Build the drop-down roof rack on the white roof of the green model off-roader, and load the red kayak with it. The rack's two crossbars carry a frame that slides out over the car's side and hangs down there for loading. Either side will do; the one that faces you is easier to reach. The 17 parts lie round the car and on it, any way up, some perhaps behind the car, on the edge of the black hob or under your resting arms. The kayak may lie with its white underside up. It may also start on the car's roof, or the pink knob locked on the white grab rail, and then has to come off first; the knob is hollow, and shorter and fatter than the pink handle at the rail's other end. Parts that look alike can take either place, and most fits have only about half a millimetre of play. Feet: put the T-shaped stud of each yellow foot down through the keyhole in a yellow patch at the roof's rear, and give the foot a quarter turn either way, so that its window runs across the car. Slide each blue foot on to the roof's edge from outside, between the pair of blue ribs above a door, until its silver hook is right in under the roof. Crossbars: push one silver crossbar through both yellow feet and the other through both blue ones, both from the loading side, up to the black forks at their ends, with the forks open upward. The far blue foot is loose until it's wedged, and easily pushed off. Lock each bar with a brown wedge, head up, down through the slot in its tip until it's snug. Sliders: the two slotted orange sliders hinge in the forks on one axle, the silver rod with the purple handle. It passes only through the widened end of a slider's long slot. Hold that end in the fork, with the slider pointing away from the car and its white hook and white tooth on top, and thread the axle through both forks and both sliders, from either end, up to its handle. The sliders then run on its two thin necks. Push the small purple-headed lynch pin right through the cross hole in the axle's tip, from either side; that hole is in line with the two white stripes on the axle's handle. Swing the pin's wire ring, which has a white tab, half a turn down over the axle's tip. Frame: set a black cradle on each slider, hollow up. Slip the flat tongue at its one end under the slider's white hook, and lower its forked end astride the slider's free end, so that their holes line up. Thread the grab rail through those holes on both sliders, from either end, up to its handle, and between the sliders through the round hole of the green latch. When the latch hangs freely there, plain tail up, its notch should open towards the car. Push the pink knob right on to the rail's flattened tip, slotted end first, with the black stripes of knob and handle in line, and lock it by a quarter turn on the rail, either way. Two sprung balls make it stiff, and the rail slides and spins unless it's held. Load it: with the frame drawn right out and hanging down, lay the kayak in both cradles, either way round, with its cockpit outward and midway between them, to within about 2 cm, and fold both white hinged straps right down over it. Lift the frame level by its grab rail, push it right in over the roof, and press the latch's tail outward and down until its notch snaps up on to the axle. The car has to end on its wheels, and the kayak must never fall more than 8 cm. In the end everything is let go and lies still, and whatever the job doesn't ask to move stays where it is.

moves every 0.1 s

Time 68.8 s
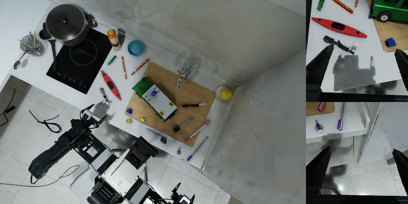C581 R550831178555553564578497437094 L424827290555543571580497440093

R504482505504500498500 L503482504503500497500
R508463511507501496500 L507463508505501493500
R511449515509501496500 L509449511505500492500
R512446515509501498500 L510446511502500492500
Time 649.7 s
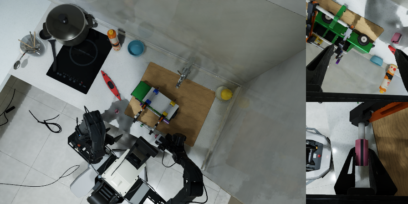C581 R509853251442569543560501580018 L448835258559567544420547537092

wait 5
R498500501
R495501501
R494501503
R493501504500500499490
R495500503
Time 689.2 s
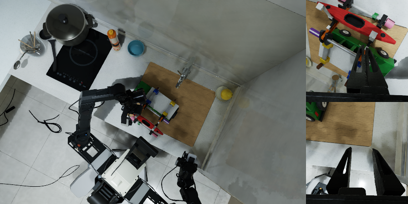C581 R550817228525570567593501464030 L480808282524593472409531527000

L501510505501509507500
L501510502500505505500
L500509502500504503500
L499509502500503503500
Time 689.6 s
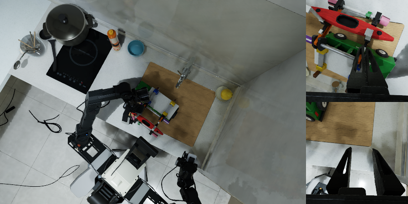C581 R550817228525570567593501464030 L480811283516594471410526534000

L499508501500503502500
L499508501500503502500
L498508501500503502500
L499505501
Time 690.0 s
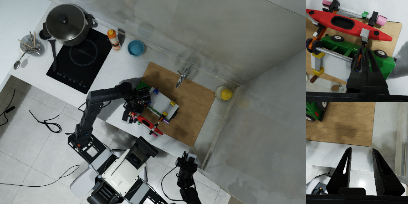C581 R550817228525570567593501464030 L479814284512595470410523538000

L500502500
hold
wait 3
L502506498
L503511497501501500500
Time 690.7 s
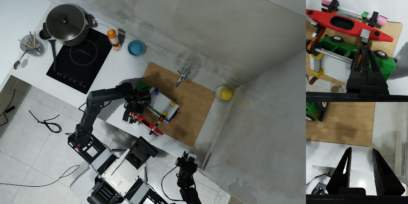C581 R550817228525570567593501464030 L480816283511595470410523538000

L502514495
L502513495501502501500
L498509494507502496500
L495505492512501491500
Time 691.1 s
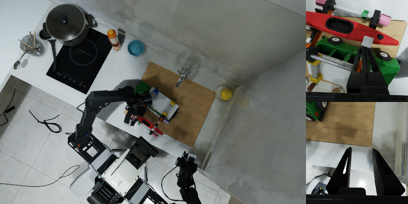C581 R550817228525570567593501464030 L481822282513597477412522542000

L491501489513500489500
L491499491514500487500
L490502491514501488500
L490504490513501489500
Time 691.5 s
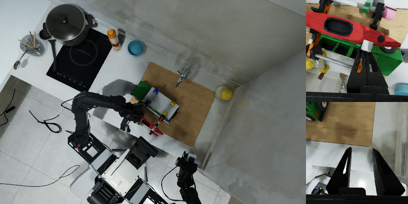C581 R550817228525570567593501464030 L480823280527596496415526546000

L491506492513501489500
L492507493514502489500
L493509494514502489500
L494510495513502489500
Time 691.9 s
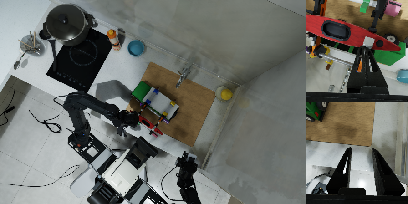C581 R550817228525570567593501464030 L478827278543588517420528554000

L495512497513501490500
L496512498514501490500
L496508498508501494500
L496507499506500495500
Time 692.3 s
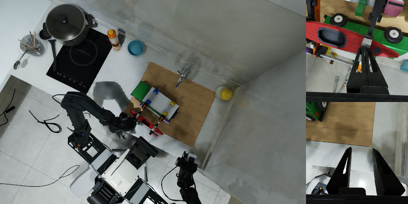C581 R550817228525570567593501464030 L477830277553579530424528559000

L500505502509500493500
L499508501509500493500
L498507500505500497500
L498507500505500497500
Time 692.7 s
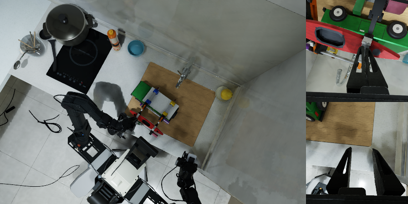C581 R550817228525570567593501464030 L478832278560571538427529562000

L500506502508500495500
L499508503508500495500
L499507501504500498500
L498506500
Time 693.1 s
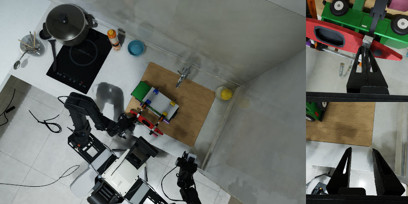C581 R550817228525570567593501464030 L478832279565563543429529564000

L498505501
L498504501
L498504501
L498505501
L498505501
L498504501
L498504501
L498505501
L498505501
L498504501
L498504501
L496501499498500504500
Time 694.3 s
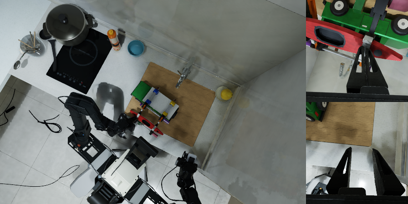C581 R550817228525570567593501464030 L479832279564564542429530564000

L494497496495500506500
L491494495496500505500
L493488496
L493486495
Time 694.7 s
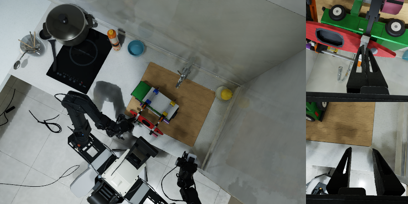C581 R550817228524570567593501464030 L475831277560569540427527562000

L492488495
L496492497
L499496499
L499498500
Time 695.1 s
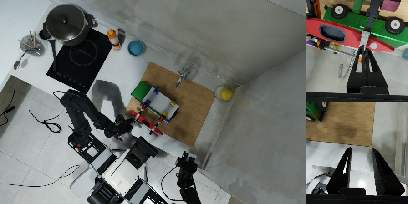C581 R550817228524570567593501464030 L474829276560569540427527563000

hold
hold
L507497498492498501500
L515495495485496503500
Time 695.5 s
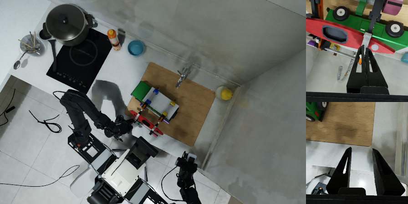C581 R550817228524570567593501464030 L474829275560571537427530561000

L521491497484495504500
L521492496484496505500
L520493495484495506500
L520494495484495506500
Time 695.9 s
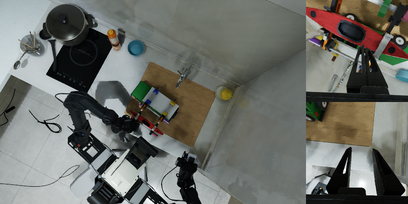C581 R550817228524570567593501464030 L483825272553583519420540544000

L521494495484496505500
L521495496484496505500
L521495496484495505500
L521495495484495506500
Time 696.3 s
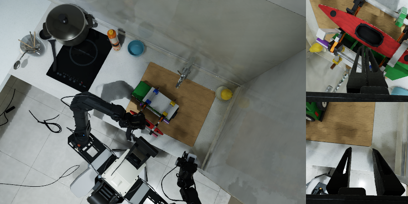C581 R550817228524570567593501464030 L490821270547588501415545529000

L521495494484496506500
L521496495484495505500
L513500498491497504500
L512501498492498504500
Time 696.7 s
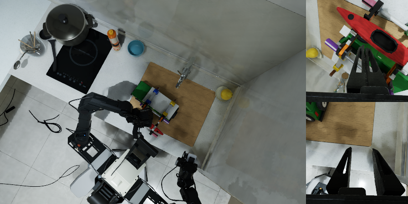C581 R550817228524570567593501464030 L497819268542589486412544516000

L511499495489498504500
L514498498490497503500
L508501499495498502500
L507502499496498502500
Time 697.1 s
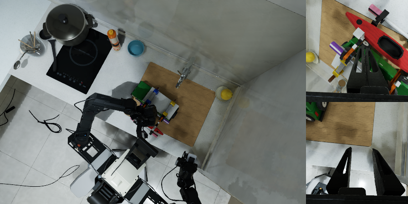C581 R550817228524570567593501464030 L501818267540588476410543508000

L506500497494498503500
L508499498494498503500
L508500498494498502500
L508501498494498502500
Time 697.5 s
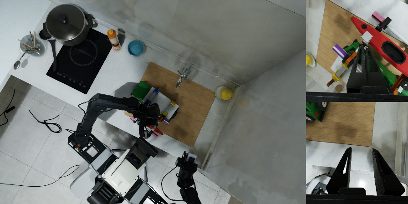C581 R550817228524570567593501464030 L503817266539587469409541502000

L505502499496499502500
L503502500
L501502500
hold
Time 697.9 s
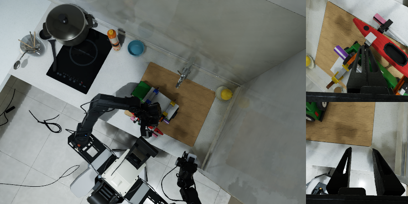C581 R550817228524570567593501464030 L504817265538587468409541501000

hold
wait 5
L501503499
L502506497501499500500
L502509497
